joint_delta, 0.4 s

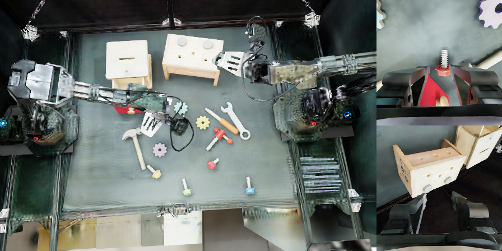R joints -2 -28 38 -45 54 119, 122 -153 237, 58 46 -67, -3 83 55, 43. L joints -3 23 6 6 74 24, 7 92 46, 11 22 -97, -87 49 2, 30. Camera -308 -23 995, 29 -2 -96, -6 -100 0

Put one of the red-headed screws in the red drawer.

R500517508496498507501 L491514547496437489501
